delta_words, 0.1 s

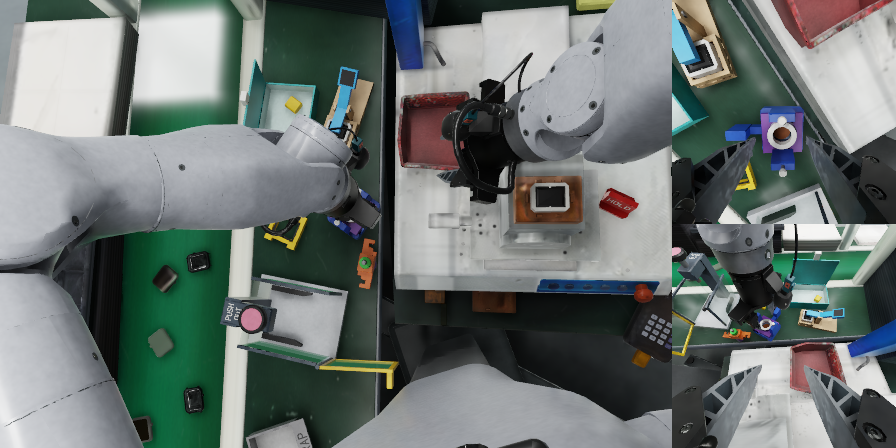R 1 674 181, -57 82 7, 12 0 99, 48. L -154 804 140, 1 100 0, 81 0 -59, 59. Camera 829, -21 97 14, 98 21 0

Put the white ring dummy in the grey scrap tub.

R tipaway 0 open 1 L left 1 down 22 near 4 tipaway 0 close 1
